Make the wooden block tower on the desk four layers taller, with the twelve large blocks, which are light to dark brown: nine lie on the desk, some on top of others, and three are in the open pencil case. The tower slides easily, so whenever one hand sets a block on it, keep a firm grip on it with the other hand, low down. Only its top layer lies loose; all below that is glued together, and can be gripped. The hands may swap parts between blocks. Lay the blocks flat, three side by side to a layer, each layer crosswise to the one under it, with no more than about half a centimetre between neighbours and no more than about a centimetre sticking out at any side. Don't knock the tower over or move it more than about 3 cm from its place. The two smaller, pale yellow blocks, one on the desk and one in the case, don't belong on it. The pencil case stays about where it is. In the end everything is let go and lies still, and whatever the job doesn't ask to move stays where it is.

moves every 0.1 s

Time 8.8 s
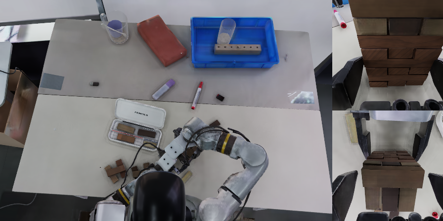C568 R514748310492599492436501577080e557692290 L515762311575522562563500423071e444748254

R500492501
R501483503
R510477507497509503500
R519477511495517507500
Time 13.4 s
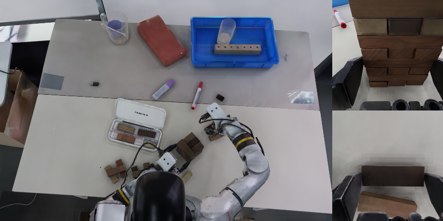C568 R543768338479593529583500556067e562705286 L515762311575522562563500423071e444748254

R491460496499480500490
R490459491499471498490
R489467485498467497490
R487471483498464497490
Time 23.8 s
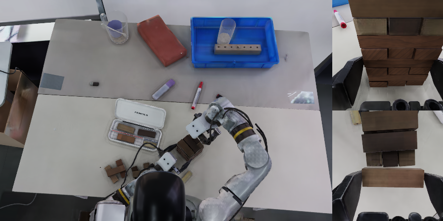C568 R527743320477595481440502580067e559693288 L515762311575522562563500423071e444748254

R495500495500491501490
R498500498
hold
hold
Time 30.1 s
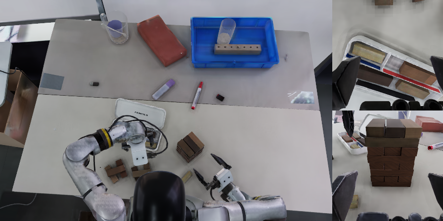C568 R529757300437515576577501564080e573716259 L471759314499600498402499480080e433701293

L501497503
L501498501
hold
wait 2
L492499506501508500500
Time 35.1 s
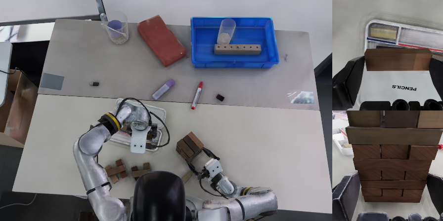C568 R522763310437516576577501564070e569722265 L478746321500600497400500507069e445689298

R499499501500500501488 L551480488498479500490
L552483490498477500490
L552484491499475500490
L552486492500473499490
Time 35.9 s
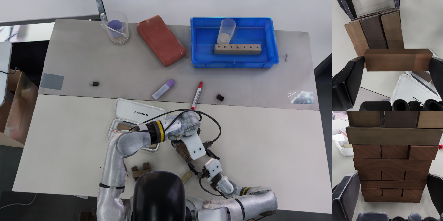C568 R522763310437516576577501564070e569722265 L514740313499600496412498452069e471685297

L530501494501476498490
L516500497501486499490
L507498501501493499490
L501496504501497499490
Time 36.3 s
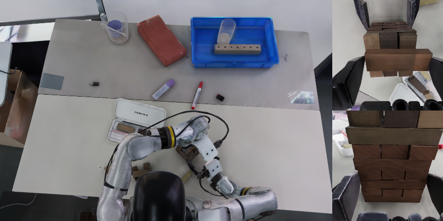C568 R522763310437516576577501564070e569722265 L519741311499600496421497439069e478685295

L501497503
L501497503
L501497503
L501497503
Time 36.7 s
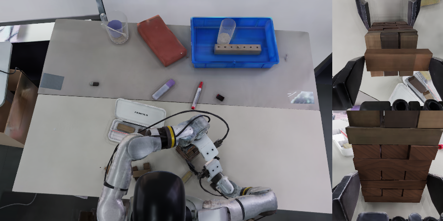C568 R522763310437516576577501564070e569722265 L519741311500600496421498439069e478685295

L500498503
L500499502
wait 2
L502503500501499500490
L503506499
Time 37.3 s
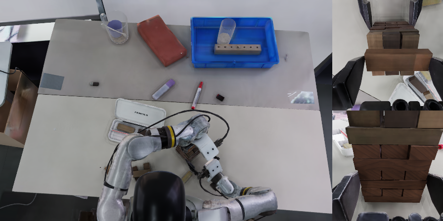C568 R522763310437516576577501564070e569722265 L520740311501600497422499438069e478686295

L505509498
L505512496500499500490
L504512496
L502510497
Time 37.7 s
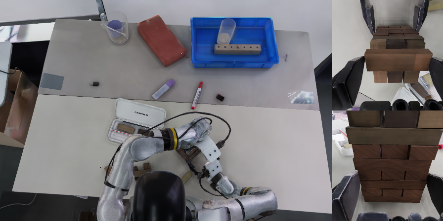C568 R522763310437516576577501564070e569722265 L522743311502600498422500437069e479687295

L501508496
L500507496
L500505497
L499505497
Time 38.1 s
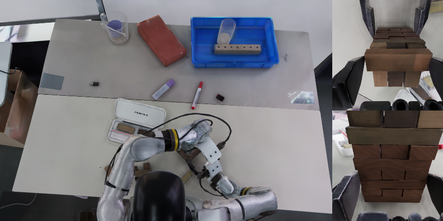C568 R522763310437516576577501564070e569722265 L522744310502600498423500437069e480687295

L499504498
L499504498
L499504498499500501514
L499502499499500500513
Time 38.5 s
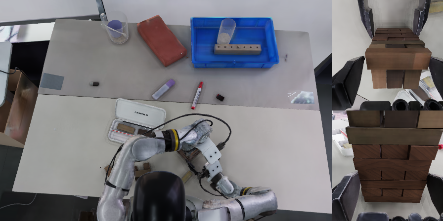C568 R522763310437516576577501564070e569722265 L522745310501600497423499437075e480688295

L500501499499500500509
L500501499
L500493498
L500486497e501487495
L491481497499504499500e489482499
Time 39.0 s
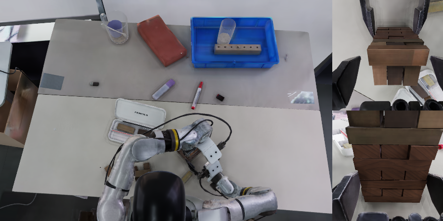C568 R522763310437516576577501564070e569722265 L522743310501600498423500437080e480686295

L481481497497509498500
L462489496495515497500
L451494494494520497500
L441503491494521497500
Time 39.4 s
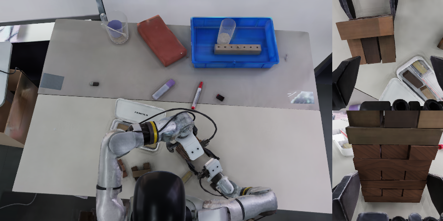C568 R522763310437516576577501564070e569722265 L507738311505600492415500448080e463681297

L439510487493521497500
L439514485493519497500
L439515484493518497500
L440516484493515497500
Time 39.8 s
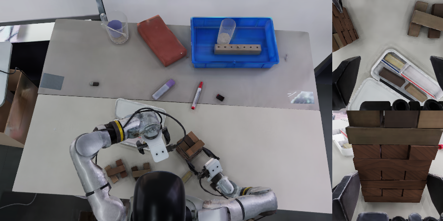C568 R522763310437516576577501564070e569722265 L484742308508598482407500462080e442684294

L440517485492512497500
L441519484492509498500
L441520485492507497500
L443521487493504498500
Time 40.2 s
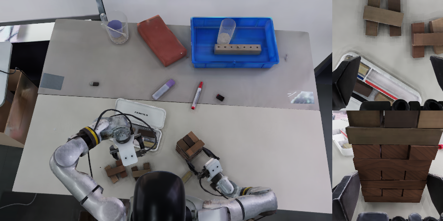C568 R522763310437516576577501564070e569722265 L462749303510595472405500468080e429689287

L446521488493502498500
L460518489494500498500
L473515490495499498500
L488508494497500498500
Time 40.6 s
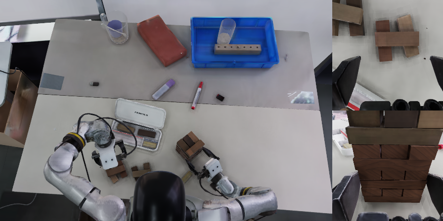C568 R522763310437516576577501564070e569722265 L448756299511593465406499467080e424694284

L496503497
hold
hold
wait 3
L505508496500499500500
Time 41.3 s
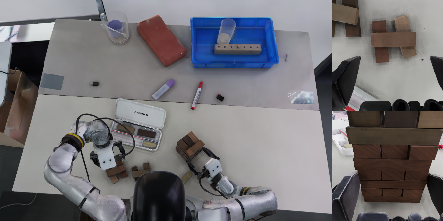C568 R522763310437516576577501564070e569722265 L447757298512593464406500467080e423694283

L508515492
L508522490501498500500
L506524491
L504520494
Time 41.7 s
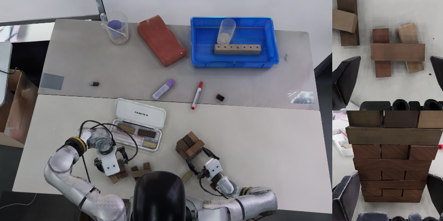C568 R522763310437516576577501564070e569722265 L449764295513592464407500464080e423697283

L502515496
L502509498
L502506498
L502503499
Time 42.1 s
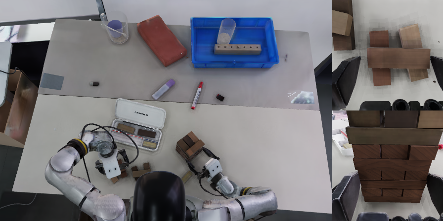C568 R522763310437516576577501564070e569722265 L449767294513593465407500464080e423698283

hold
L501500500500501500477
L501500500500501500477
L500501500500501500487
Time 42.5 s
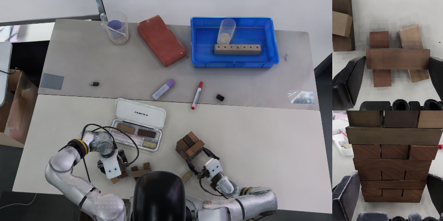C568 R522763310437516576577501564070e569722265 L450768294513593465406500465068e423698283

L500501499500500500490
L500493498500500500490
L499485498500500500490
L513470504498499499490
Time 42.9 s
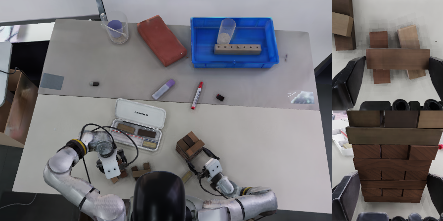C568 R522763310437516576577501564070e569722265 L449764294512593466406499465068e423696283

L528459509496498497490
L545456514494495496490
L554458515494494496490
L562462518495492497490
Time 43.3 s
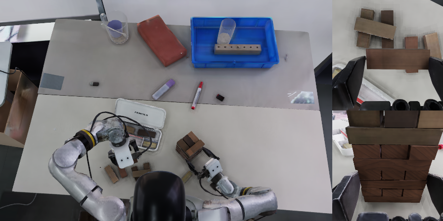C568 R522763310437516576577501564070e569722265 L462752298515591462407501464068e427692287

L563465521496490498490
L565470524498488498490
L566473526500487498490
L567478528502486499490
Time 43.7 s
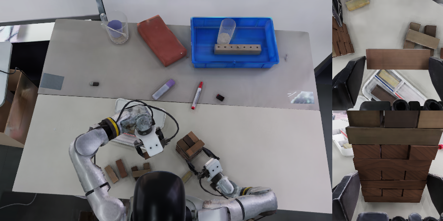C568 R522763310437516576577501564070e569722265 L488742306519590461411500455068e444689297

L567482529502485500490
L562488530503485501490
L558491532504484501490
L544496525505486501490
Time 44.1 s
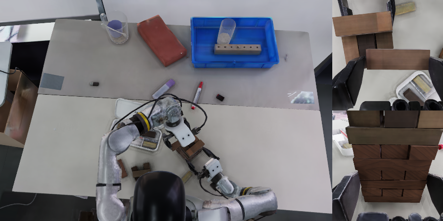C568 R522763310437516576577501564070e569722265 L510741313520592466417498444068e464691300

L533499518505487501490
L515497511503491500490
L507496507502495499490
L501494506502497499490
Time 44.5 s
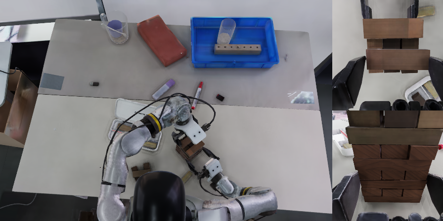C568 R522763310437516576577501564070e569722265 L516742316522593470422498438068e471693299

L501494504
L501494504
L501495503
L501496503
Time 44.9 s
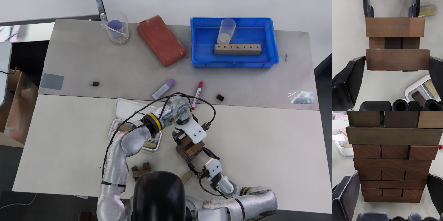C568 R522763310437516576577501564070e569722265 L516741316522593471423499437068e471692299

L500498502
L500499501
hold
hold
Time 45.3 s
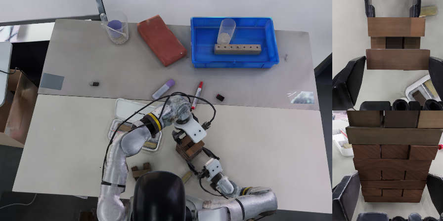C568 R522763310437516576577501564070e569722265 L516741317522593472423499436068e471692299

hold
hold
L501503498
L503506496
L505508495
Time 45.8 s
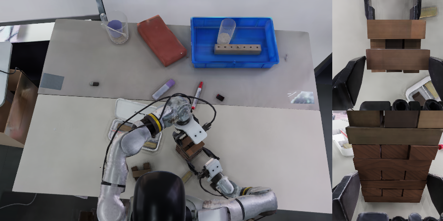C568 R522763310437516576577501564070e569722265 L517741316522593472423499436068e471692299

L505510495
L504509495
L503509495
L502507496
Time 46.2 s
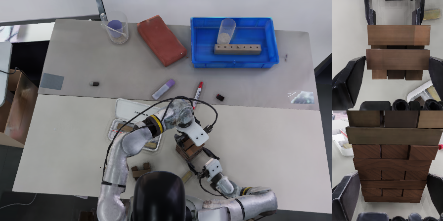C568 R522763310437516576577501564070e569722265 L518743315523593472423500436068e472693299

L501506497
L500504498
L500504498
L500504498
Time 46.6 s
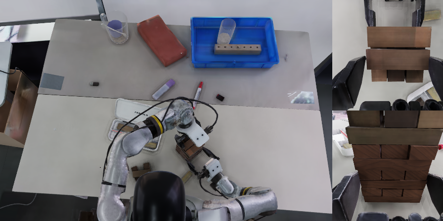C568 R522763310437516576577501564070e569722265 L518744314523593472423500436068e472693299

L500504498
L500502499500501500514
L500501500500500500514
L500500500500500500510
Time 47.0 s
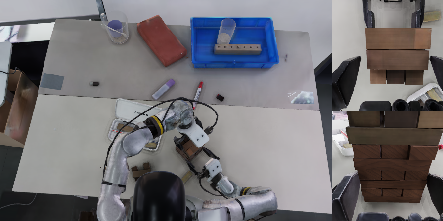C568 R522763310437516576577501564070e569722265 L519745314523593471423499436080e472693299

hold
L499493500
L497487501
L487480499501504500500
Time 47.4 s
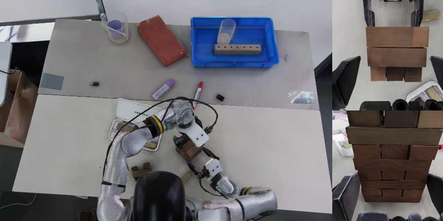C568 R522763310437516576577501564070e569722265 L517742314522593472423499436080e470692299

L478478497501507500500e482478499
L464484489501513500500e469475498
L456492482501516501500
L448504474501519501500
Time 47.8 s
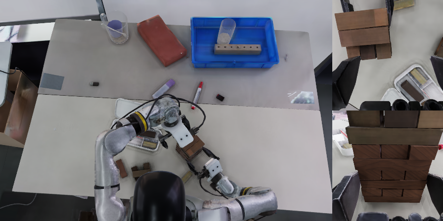C568 R522763310437516576577501564070e569722265 L504737312519594471416500446080e459684298

L447511470502521502500
L446521467503523502500
L447528466503523502500
L451535466503522502500
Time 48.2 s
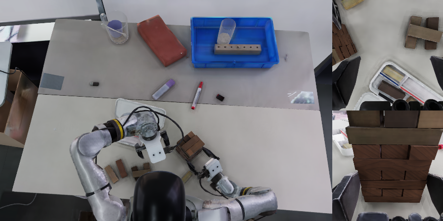C568 R522763310437516576577501564070e569722265 L484744302511595472406501467080e444682295

L455540466503521503500
L469535475502516502500
L480528483502512501500e487516499
L491516492501506501500e493512500
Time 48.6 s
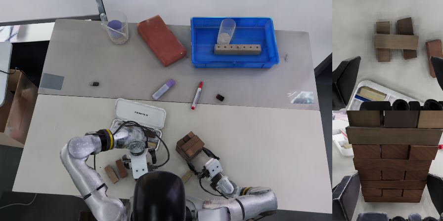C568 R522763310437516576577501564070e569722265 L473755295504596472401499483080e437686293

L497506498501503500500
hold
hold
hold
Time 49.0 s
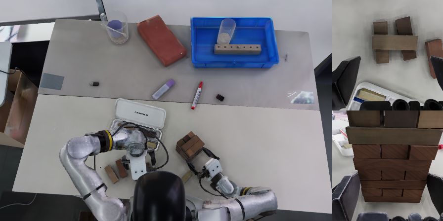C568 R522763310437516576577501564070e569722265 L473756294504596473401500485080e436687293

hold
hold
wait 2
L500507498500501500500
L501515497500502500500
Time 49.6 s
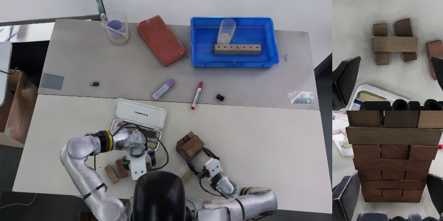C568 R522763310437516576577501564070e569722265 L473757294504596472401500486080e436688293

L501522496
L500525496
L499521497
L499517498
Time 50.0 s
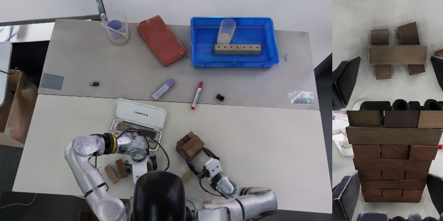C568 R522763310437516576577501564070e569722265 L474765292504596472401500487080e438693295

L499511499
L499507499
L498503499
L498502499
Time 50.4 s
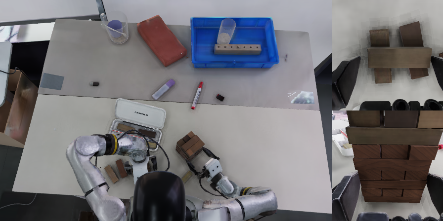C568 R522763310437516576577501564070e569722265 L474767292504596473401500487080e438694296

L498501499500500501476
L498501499500500501476
L498501499500500501487
L498501499500501501489
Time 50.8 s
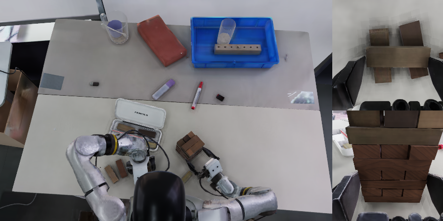C568 R522763310437516576577501564070e569722265 L474767292504596473401500487069e438694296

L499501499499501500489
L499501499499500500489
L499501498
L499501498
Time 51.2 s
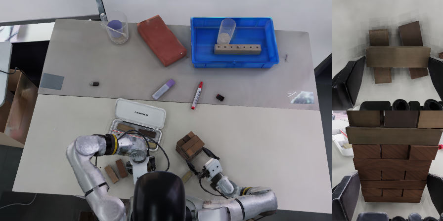C568 R522763310437516576577501564070e569722265 L474767292504596473401500488069e438694296

L499493499
L499485499
L507466505499496500490
L516452511497493499490
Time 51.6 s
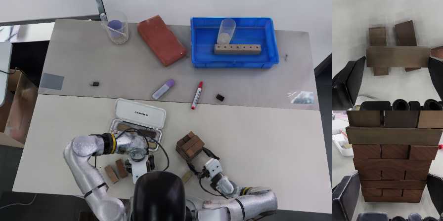C568 R522763310437516576577501564070e569722265 L474761293502596473401498486069e438690295

L529446520496488497490
L538447528496483497490e516488504
L548454536498480496490e526493509
L553459541500478496490
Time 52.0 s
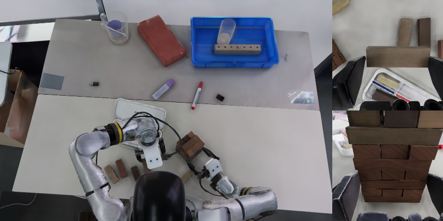C568 R522763310437516576577501564070e569722265 L483747300506595470404497471069e443686296

L554468543502478497490
L553475544503477497490
L549483543504478498490
L545486544505479498490
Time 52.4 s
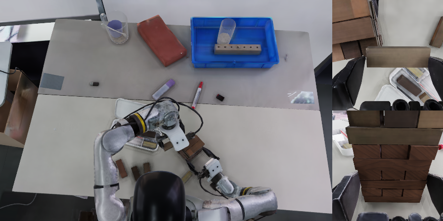C568 R522763310437516576577501564070e569722265 L503741315510596475414496449069e461687299

L537493533505482498490
L529498522505485498490
L515497512503490498490
L507496507502494498490
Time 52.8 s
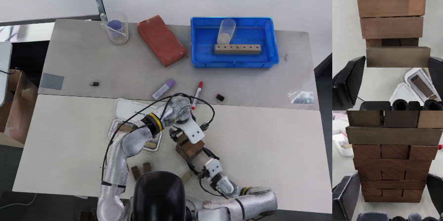C568 R522763310437516576577501564070e569722265 L512742320512597481421497439069e472691299

L502494505501497498490
L502495503
L502495503
L503495504501498498490
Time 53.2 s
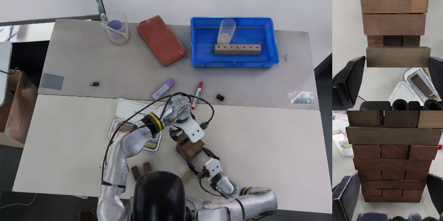C568 R522763310437516576577501564070e569722265 L512742321513597481422498437069e472691299

L503495502
L502496501
L501497501
hold
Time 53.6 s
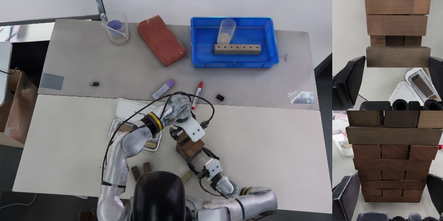C568 R522763310437516576577501564070e569722265 L512741321514597482423499436069e472691299

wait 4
L501503498
L503505496
L503508494500501500490
L503509495
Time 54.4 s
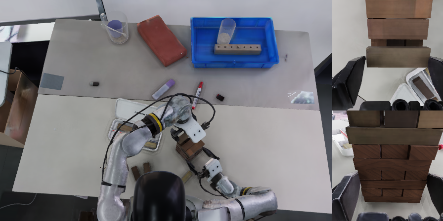C568 R522763310437516576577501564070e569722265 L514742320514597482423500437069e472691299

L502509495
L501508496
L500507496
L500506497
